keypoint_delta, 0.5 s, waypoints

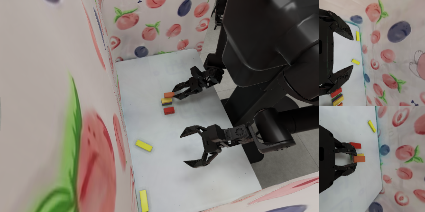R 86 894 571, -81 59 -6, -8 -1 100, 30. L 77 730 197, -83 56 -5, -9 -3 100, 95. Camera 972, 0 88 48, 100 0 0

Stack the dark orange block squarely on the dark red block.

R496527439505499492499500464
